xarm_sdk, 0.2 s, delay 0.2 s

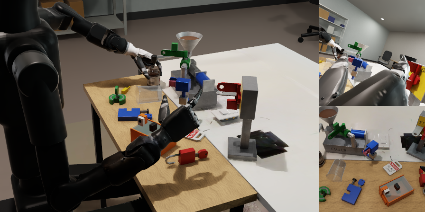R 403 -187 222, 53 78 32, 70 -62 35, 97, tips 18 62 173, 19 170 183, 6 91 124, -9 97 116, -31 110 118. L 532 298 56, 10 -63 -77, 98 19 -3, 53, tips -13 87 164, -13 158 170, -3 111 116, 11 112 111, 34 113 109. Camera -107 -1126 768, 37 79 -48, 91 -42 0
right.set_servo_cartesian([403.4, -186.7, 221.6, 47.7, -61.9, -175.5])
right.set_gripper_position(849)
right.move_thumb(17.7, 61.9, 173.3)
right.move_index(19.0, 170.3, 183.0)
right.move_middle(6.2, 91.4, 123.9)
right.move_ring(-8.5, 96.8, 116.2)
right.move_little(-30.5, 110.4, 118.3)
left.set_servo_cartesian([532.0, 297.7, 55.9, -178.1, 39.8, 102.2])
left.set_gripper_position(474)
left.move_thumb(-13.3, 86.5, 164.4)
left.move_index(-12.8, 157.6, 170.4)
left.move_middle(-3.3, 110.5, 115.8)
left.move_ring(10.9, 112.0, 110.9)
left.move_little(34.5, 113.5, 109.3)

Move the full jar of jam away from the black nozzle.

right.set_gripper_position(850)
right.move_thumb(17.7, 61.8, 173.3)
left.set_servo_cartesian([569.7, 346.3, 62.8, -179.3, 39.8, 105.5])
left.set_gripper_position(33)
left.move_index(-12.8, 157.4, 170.4)
